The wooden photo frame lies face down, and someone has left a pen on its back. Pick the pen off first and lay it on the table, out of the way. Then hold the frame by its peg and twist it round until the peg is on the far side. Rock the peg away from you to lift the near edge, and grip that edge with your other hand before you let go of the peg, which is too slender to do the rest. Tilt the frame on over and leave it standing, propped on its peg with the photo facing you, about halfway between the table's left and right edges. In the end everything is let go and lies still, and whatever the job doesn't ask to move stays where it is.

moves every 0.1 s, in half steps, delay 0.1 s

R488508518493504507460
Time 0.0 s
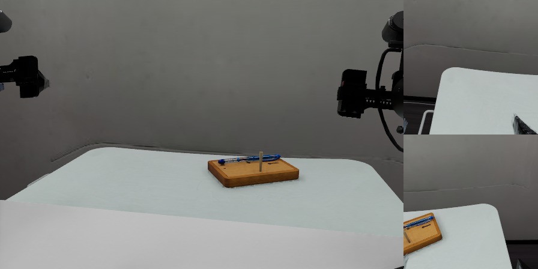C514 R566521382514522597598510484088 L423517407523521595597491478088

R477514536486510514460
R473506552490516518462
R473494563497520521481
R469496567497520523493
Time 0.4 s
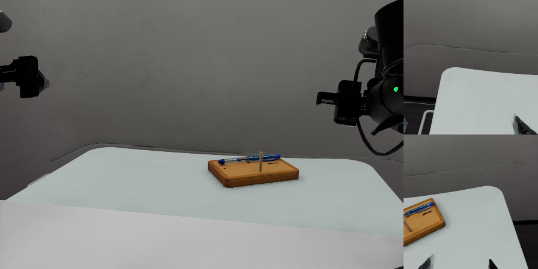C514 R561528388515537592597513479040 L423517407523521595597491478088

R481490547500516516500
R480496545498516516500
R474506554490516518500
R468512559489516520500
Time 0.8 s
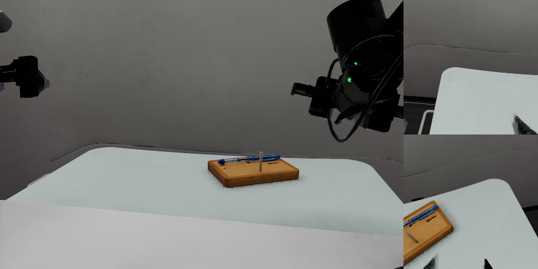C514 R556529398519544588593521469036 L423517407523521595597491478088

R468514557487518522500
R468520555483520523500
R472518546485518518500
R472520546483518519500
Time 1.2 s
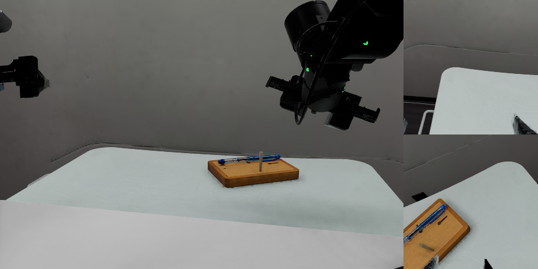C514 R549533410520556581586529458036 L423517407523521595597491478088

R469524551479518521500
R473520538483514519500
R473522538481516521500
R469524547477518524500
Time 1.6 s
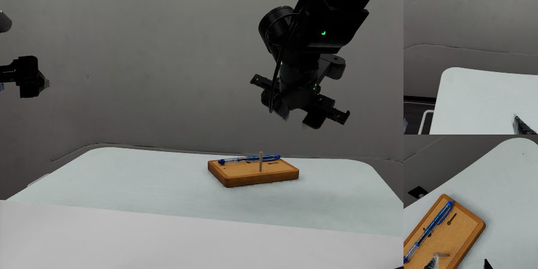C514 R543537419520567571577534446036 L423517407523521595597491478088

R476516532483514519500
R481518525481514519500
R475520536475518524500
R470522541474520528500
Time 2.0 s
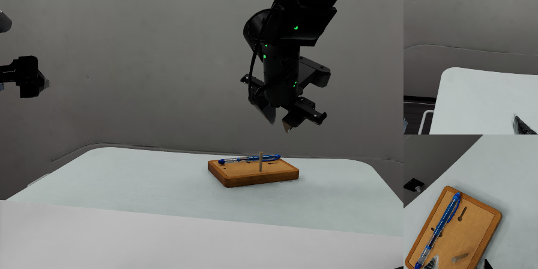C514 R537540428516578561567537435036 L423517407523521595597491478088

R472522532472520526500
R484516514480514517500
R487512510480514517500
R488510516480514517500
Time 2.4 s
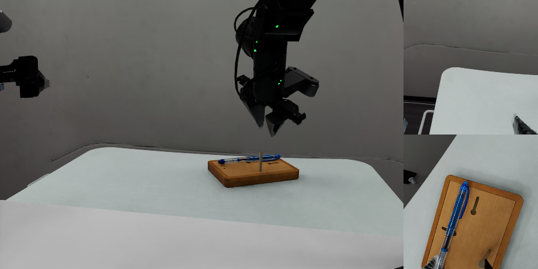C514 R533544434509587548553536423036 L423517407523521595597491478088

R486508514482512517500
R491508507480512517500
R491506505482512517500
R491506505484512514500
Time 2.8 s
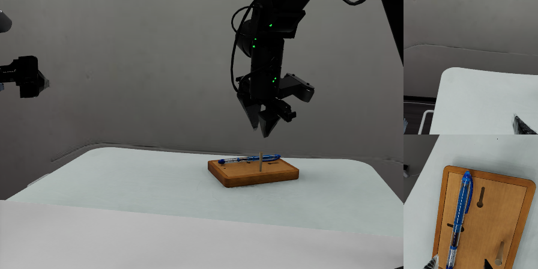C514 R530545438502593537543533416036 L423517407523521595597491478088

R494506503486510512500
R494504503484510513500
R492504503484510514500
R492504501486508512500
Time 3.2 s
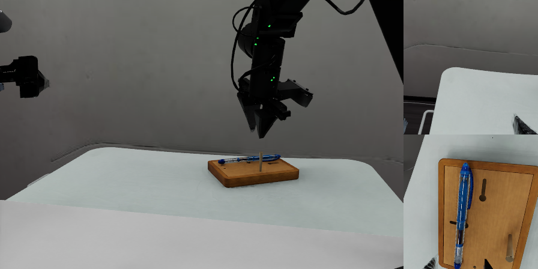C514 R528546440495595529535529411036 L423517407523521595597491478088

R497502496491506505500
R501500494
R501498496
R502496498
